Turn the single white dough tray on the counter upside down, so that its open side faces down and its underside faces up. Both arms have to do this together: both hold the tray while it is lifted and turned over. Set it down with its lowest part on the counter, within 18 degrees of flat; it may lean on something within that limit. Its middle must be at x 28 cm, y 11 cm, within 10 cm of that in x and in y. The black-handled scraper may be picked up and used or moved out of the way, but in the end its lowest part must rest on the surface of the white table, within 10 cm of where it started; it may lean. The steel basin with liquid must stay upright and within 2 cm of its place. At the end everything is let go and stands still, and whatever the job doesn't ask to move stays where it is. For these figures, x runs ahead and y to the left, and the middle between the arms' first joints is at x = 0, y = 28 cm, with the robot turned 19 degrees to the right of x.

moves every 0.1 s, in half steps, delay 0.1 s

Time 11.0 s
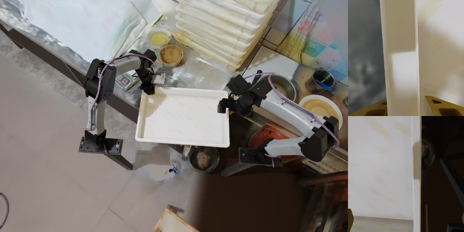C568 R565715347488599510599513491094 L470744388527594478492480402022

R503502495 L515490491495502490490
R503502495 L514490492495502490490
R503502495 L515490491495502490490
R503500495 L514490492495500490490
R503500495 L514490492495500490490
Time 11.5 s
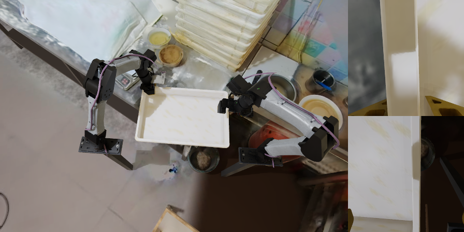C568 R565716347488599510599513491094 L470744388528594478492480402022

R502500497 L514490492495500490490
R502500497 L514490492495500490490
L514490492495500490490
L514490492495500490490
L514490492494500491490
L513490491495500492490
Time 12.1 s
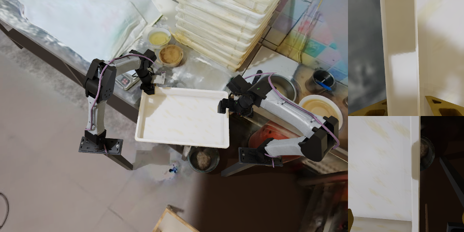C568 R565716347488599510599513491094 L470744388528593478491480403022

L511490493495500492490
L511490493495498492490
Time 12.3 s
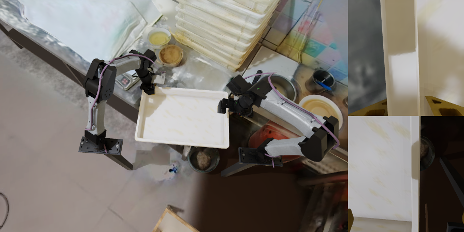C568 R565716347488599510599513491094 L470744388528593478491479403022

R500510500501500510500 L512490496495498492529
R498520499502500520500 L511490497495498492529
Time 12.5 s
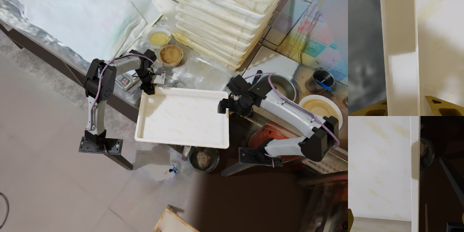C568 R565716346488599509599513491094 L471744388530593477490479403028

R497526501503500530500 L503484502486486492540
R492518509508498536500 L490482508482472496526
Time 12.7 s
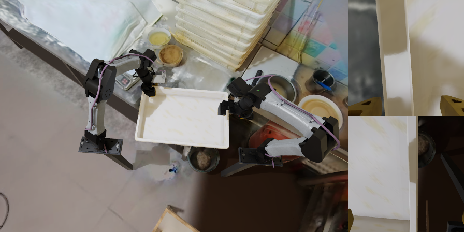C568 R567720344485599506598516489094 L474742387536590475488478403058

R483510515512496538500 L475460506475462498537
R480508516512492538500 L464440497469458500524
